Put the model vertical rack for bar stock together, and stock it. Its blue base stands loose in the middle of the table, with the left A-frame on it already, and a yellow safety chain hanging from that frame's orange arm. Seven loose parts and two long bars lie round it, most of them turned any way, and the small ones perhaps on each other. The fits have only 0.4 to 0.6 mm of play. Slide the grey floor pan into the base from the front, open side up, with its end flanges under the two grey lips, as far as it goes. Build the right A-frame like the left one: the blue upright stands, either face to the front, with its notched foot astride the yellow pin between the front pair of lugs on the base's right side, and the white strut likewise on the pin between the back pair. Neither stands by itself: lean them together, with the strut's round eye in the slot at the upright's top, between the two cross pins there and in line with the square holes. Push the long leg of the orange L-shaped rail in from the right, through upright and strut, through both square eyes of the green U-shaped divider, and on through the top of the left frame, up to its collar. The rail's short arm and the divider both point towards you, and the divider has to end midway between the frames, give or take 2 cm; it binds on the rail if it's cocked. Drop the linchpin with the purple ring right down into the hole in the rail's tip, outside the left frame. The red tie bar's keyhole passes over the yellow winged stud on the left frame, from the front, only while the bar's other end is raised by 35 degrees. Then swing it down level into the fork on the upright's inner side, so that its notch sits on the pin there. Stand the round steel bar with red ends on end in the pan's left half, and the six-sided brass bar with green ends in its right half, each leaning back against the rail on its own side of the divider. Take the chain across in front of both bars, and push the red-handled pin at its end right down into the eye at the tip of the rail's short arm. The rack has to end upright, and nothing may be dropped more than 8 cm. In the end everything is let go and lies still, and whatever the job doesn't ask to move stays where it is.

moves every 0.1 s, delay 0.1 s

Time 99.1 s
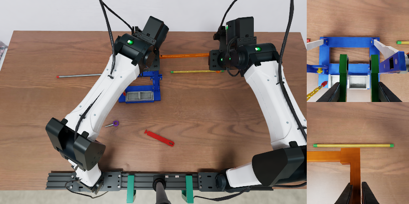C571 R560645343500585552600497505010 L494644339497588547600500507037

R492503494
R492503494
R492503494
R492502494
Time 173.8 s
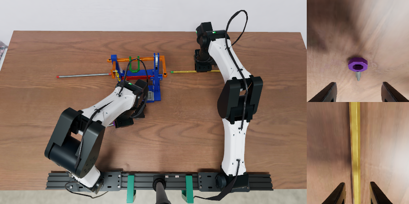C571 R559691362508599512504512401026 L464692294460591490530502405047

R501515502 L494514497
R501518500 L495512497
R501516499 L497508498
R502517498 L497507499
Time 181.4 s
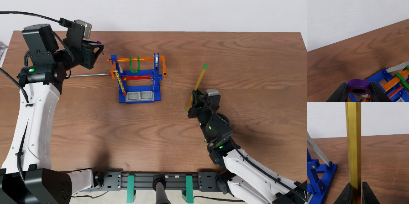C571 R543660318478517596597512520011 L457627345547548575587491452024

R486477488512490497490 L516502498500506498490
R487477490511491498490 L516500498500506498490
R489478493509493500490 L515501497500505498490
R490478495508495502490 L515502496499505498490
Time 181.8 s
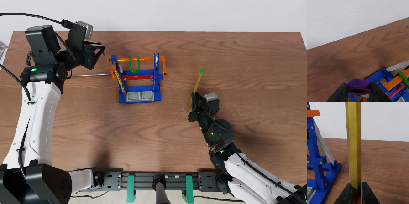C571 R541659315473513595596505527011 L457629346547548574587490451024

R491478497507496503490 L515504495499505498490
R492478497507496503490 L515502495499505498490
R493478498507497504490 L514500495500505498490
R493479498507497504490 L514496496500505498490
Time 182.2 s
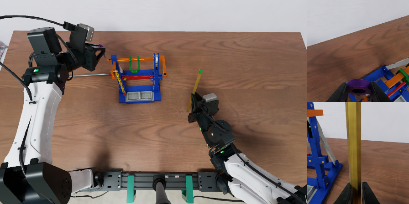C571 R541658314471512595596504528011 L457632345547550573587489451024

R494483498505497503490 L514496496500505498490
R496490499503498502490 L514495496501505498490
R497493500 L514495496501505498490
R498497501 L512495497501504498490
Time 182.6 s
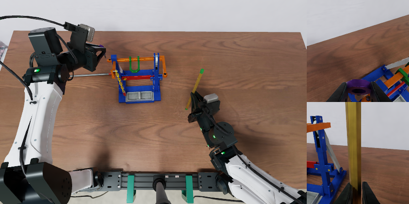C571 R539654314469507595595505531011 L458632345548550572586488451024

R499497501 L509495497501503498490
R500497501 L505495498
R500497501 L502496499
R500497501 L501496499
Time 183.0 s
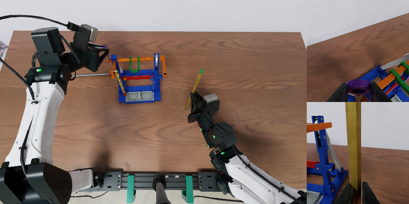C571 R539654313468507595595505531011 L461632345551549571584487448024

R500497501 L500497499
R500497501 L500497500
R500497501 L500497499
R500498501 L500498499
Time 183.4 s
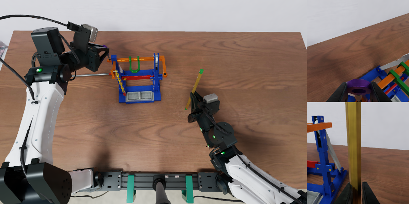C571 R539654313468507595595505531011 L461631345552548571584487448024

R500498501 L500498499
R500498501 L500498499
L500498499
hold
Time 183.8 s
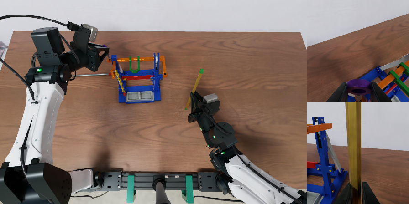C571 R539654313468506595595506531011 L461631345552548571584487448024

hold
hold
hold
hold
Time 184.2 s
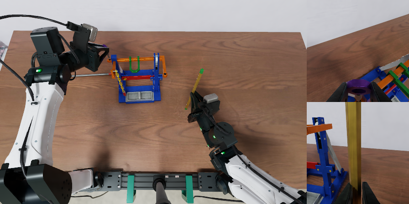C571 R539653313468506595595506531011 L461631345552548571584487448024

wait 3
L500502500499500501490
L500504499
L500506499498500501490
L499508498
L499508498497499501490
L499509498497499500490
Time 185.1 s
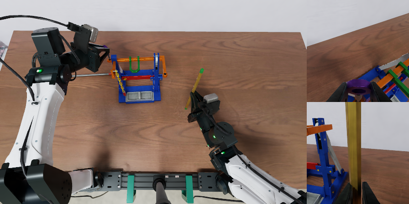C571 R539653314468506595595506531011 L461632344552549570584487447024

L499508499497500501490
L499509500
L499507501
L499507501
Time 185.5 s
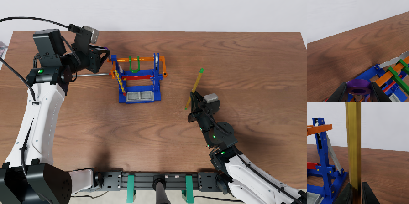C571 R539653314468506595595506531011 L462633344552549570584486448024

L499507500
L499507500
L499507500
L499507501
L499507500
L499506500
L499506500
L499505501
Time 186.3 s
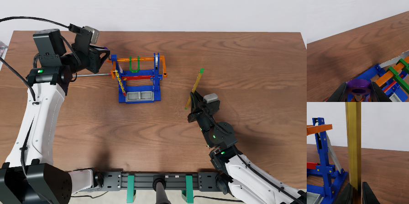C571 R539653314468506595595506531011 L461633344552550570584487447024

L499505501
L499505501
L499505501
L499504501
L499504501
L499504501
hold
L500494499
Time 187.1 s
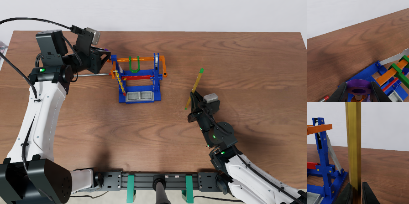C571 R539653314468506595595506531011 L461636344552552568584485448024

L500492499
L500492499
L500495499
L501498500501500500490
L501501500500500501490
L501501500
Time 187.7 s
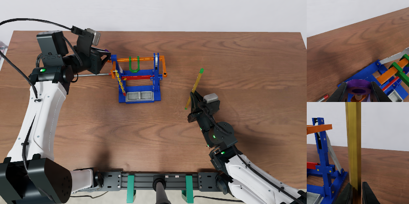C571 R539653314468506595595506531011 L461637344551553568584485448024

L502501500
L502501500501501502490
L502501500
L502501500501501503490
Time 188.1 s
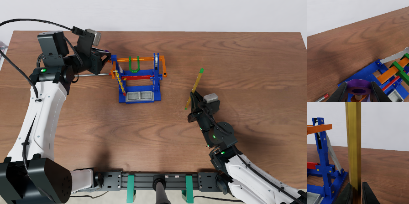C571 R539653314468506595595506531011 L461637344551553568584485448024

L503501500501501504490
L503501500502501504490
L503501500501501503490
L502501499
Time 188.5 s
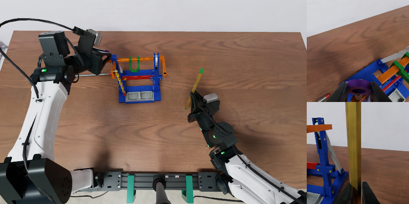C571 R539653314468506595595506531011 L462638344550554568584487448024

L502501499
L502501499
L502501500
L502501500
L502501500
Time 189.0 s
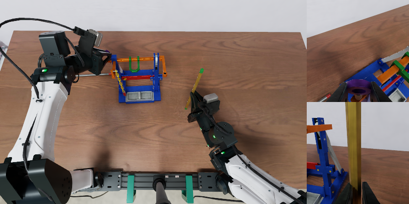C571 R539653314468506595595506531011 L462638344550554568584488448024

hold
hold
hold
hold
L500501500500500500519
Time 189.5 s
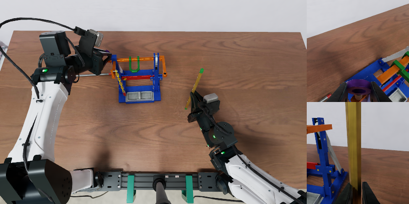C571 R539653314468506595595506531011 L462638344549554568584489448024

L499501500500500500519
L499500499500500500515
L496496501
L492485499504499500500
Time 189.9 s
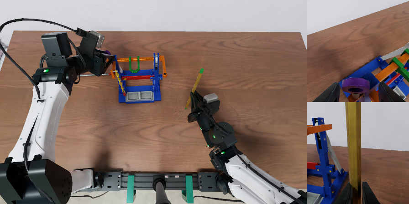C571 R539653314468506595595506531011 L463639343549556567584488447042

L488475496505499500500
L479473488506501503500
L470468483507503506500
L469478492509506510500
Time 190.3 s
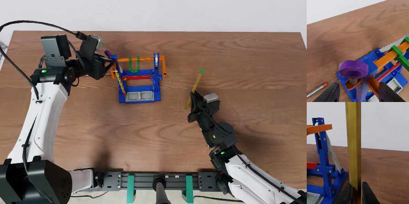C571 R539653314468506595595506531011 L460642339549561562584486448042

L476490504510510513500
L482501510508511513500
L479512513505512515500
L474518514504513518500
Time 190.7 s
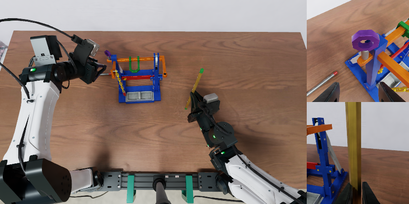C571 R539653314468506595595506531011 L455645336547567557580495441042

L469518516504514521482
L466517518505515522482
L463517520505516522492
L462518521504516522500
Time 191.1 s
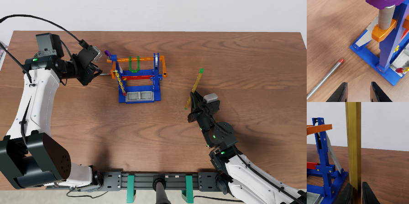C571 R539653314468506595595506531011 L450655337543577547571503430024

L461518522503517521500
L460518523502517521500
L458519524502517520500
L457519525501517520500
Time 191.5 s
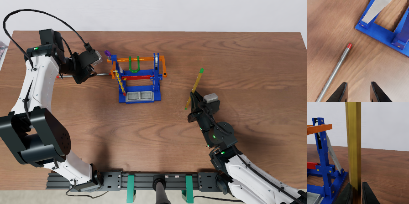C571 R539653314468506595595506531011 L441666341534588533553511416024

L456520525500517520500
L455521526499518519500
L464511520501512514500
L463512520501512514500
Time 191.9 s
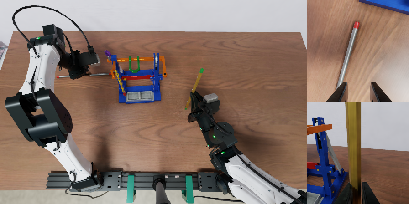C571 R539653314468506595595506531011 L432676346524595522533513407024

L462512520500512514500
L466510520501509511500
L466513516501508511500
L467511515501508510500
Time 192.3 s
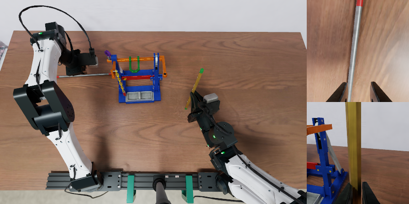C571 R539653314468506595595506531011 L425681350515598515518512402024

L468509516502507510500
L473506513502505507500
L479506509502502505500
L483505508503500503500
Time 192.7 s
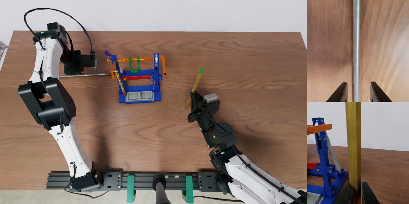C571 R539653314468506595595506531011 L421686352508599511508510401024

L485506508504498502500
L487509507503498501500
L489512503
L490512502
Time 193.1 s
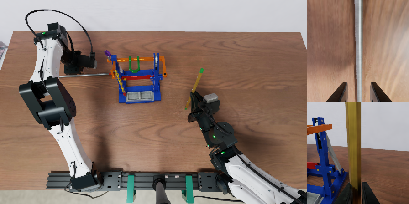C571 R539653314468506595595506531011 L420687353506599512506512401024

L491513502
L491511503
L491508503
L491505504
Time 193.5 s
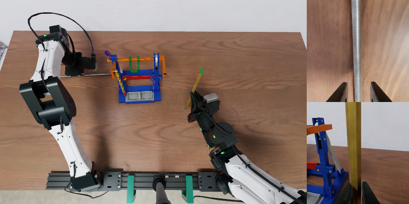C571 R539653314468506595595506531011 L420690353506599512506511401024

L491504504
L491504504
L491504504
L491504503
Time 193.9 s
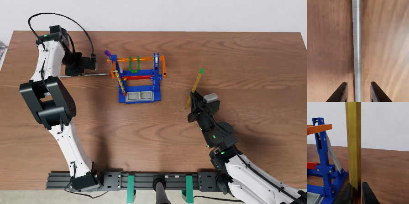C571 R539653314468506595595506531011 L419690353505599512506512401024

L493503501
L496500502
L499498502
L501498502
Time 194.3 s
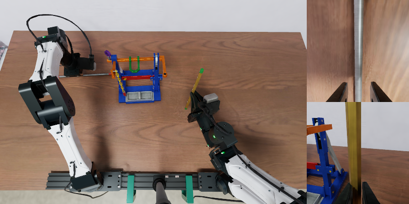C571 R539653314468506595595506531011 L417691353505599512508512401024

L501498502
L501498502
L501498502
L501498501
L501498502
L501498501
L500498501
L500498501
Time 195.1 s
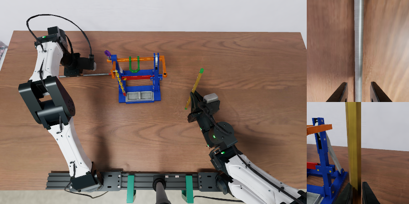C571 R539653314468506595595506531011 L418691353506599513508512401024

L500506502
L500511502
L501516500
L503520495
L503521492496500499500
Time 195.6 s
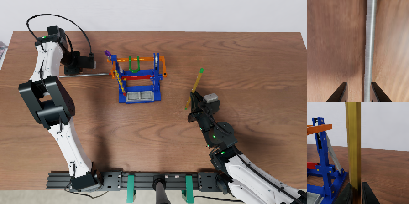C571 R539653314468506595595506531011 L417692356505598517508517402024

L504521492495500499500
L504519492496500499500
L504519493496500499500
L504518493496500499500
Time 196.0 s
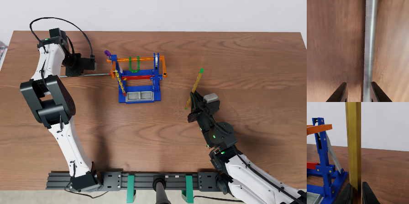C571 R539653314468506595595506531011 L417695356505599516508516402024

L505517492496500499500
L505514492496500499500
L505512492496500499500
L505510492497500499500
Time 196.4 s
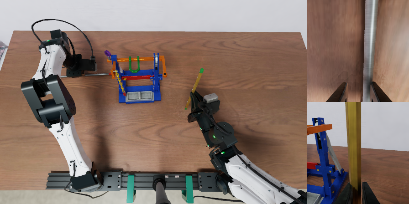C571 R539653314468506595595506531011 L417697356505599516508516402024

L504510492497500499500
L505510492496500499500
L504509492496500499500
L504509492496500499500
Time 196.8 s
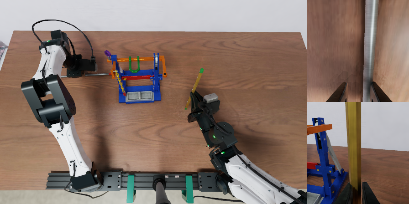C571 R539653314468506595595506531011 L417698356505599516508516402024

L504509492497500499500
L504508493497500499500
L504507494
hold
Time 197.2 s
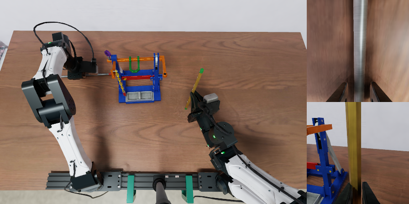C571 R539653314468506595595506531011 L417700354506599514508513401024

hold
hold
L501500500500500500476
L501500500500500500476
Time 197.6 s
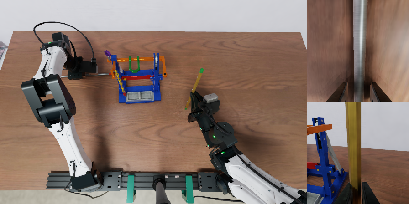C571 R539653314468506595595506531011 L417700354506599514508513401024

L500500500500500500491
L500500500500500500491
L500500500500500500491
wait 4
L498475505504498503491
L497451510509495505491
L496450510512488509491
L495450509514483513491
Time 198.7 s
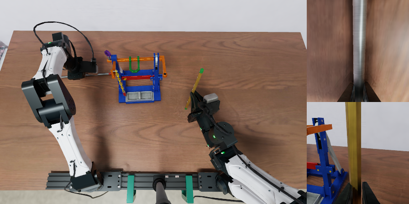C571 R539653314468506595595506531011 L417699354505599514511513402009

L495452508516481516491
L494457507517479516491
L491461504517478514491
L489461502517477513491
